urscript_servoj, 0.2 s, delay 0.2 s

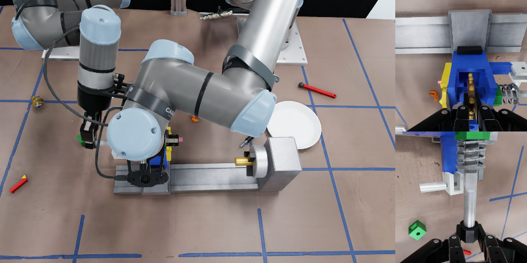R joints 101 -81 123 -155 -108 279, 531 -218 137, 41 -24 -88, 91 2 42, 27. L joints -113 -133 -55 -105 80 -22, 542 -55 155, -42 -1 -91, 2 -100 0, 10. Camera 869 17 792, -49 6 -87, 2 100 5
servoj([1.7706, -1.4148, 2.1434, -2.7135, -1.8922, 4.8700]) # right
rq_move(175) # right
servoj([-1.9782, -2.3174, -0.9645, -1.8320, 1.4003, -0.3906]) # left
rq_move(225) # left

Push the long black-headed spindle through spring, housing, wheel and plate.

servoj([1.7812, -1.4098, 2.1388, -2.7094, -1.8958, 4.8799]) # right
rq_move(255) # right
rq_move(255) # left
